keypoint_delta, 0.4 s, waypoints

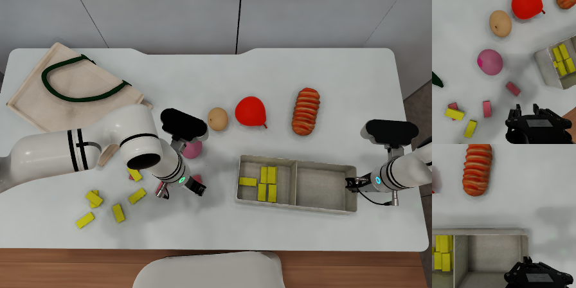R 336 777 122, 0 100 0, 99 0 -11, 2. L -67 748 120, 15 99 -6, 87 -16 -47, 32. Camera 841, -1 96 30, 100 1 0

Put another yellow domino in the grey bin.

R500500500505500500496500500 L364555488457511494474496531
